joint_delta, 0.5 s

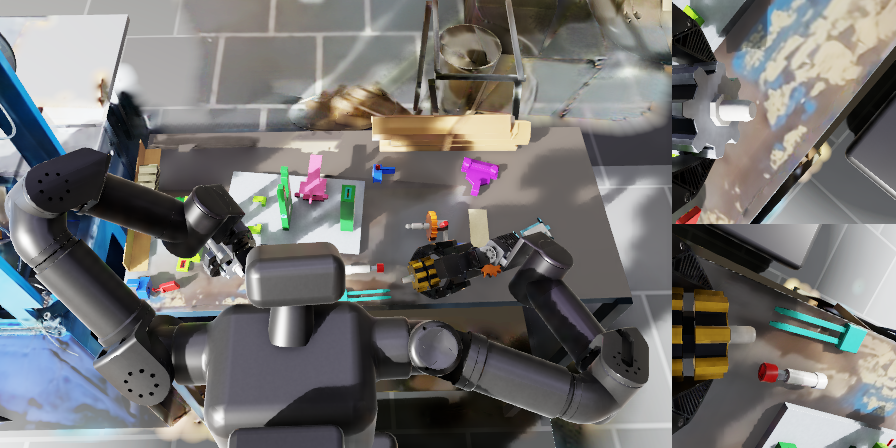R joints 63 -69 -48 -125 -7 -17 57, 291 -275 25, 18 58 -79, 88 27 39, 74. L joints -149 34 -144 -149 30 35 -45, 315 167 74, 18 12 -98, -62 79 -1, 74. Camera -323 -65 1276, 52 -1 -85, -2 -100 0

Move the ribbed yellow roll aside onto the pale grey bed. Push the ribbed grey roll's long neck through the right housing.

R498506487492492506516486 L455560421588292193461485
